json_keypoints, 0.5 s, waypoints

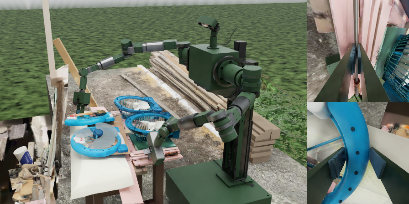R 718 -407 39, 22 28 -93, 34 -92 -20, 45. L 435 174 -14, 2 -61 -79, -2 -79 61, 4. Camera 935 1619 855, -32 -88 -34, -94 34 0
{"right": {"points": [691.7, -440.4, 150.8, 706.6, -376.5, 45.1, 728.6, -436.5, 32.1]}, "left": {"points": [432.6, 248.0, 81.0, 434.4, 164.8, -6.3, 434.9, 183.8, -21.1]}}

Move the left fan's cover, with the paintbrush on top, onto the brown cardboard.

{"right": {"points": [689.4, -441.5, 158.5, 700.9, -370.0, 54.0, 729.6, -447.2, 38.0]}, "left": {"points": [431.9, 253.5, 91.6, 433.5, 165.9, 7.7, 434.6, 193.6, -13.9]}}
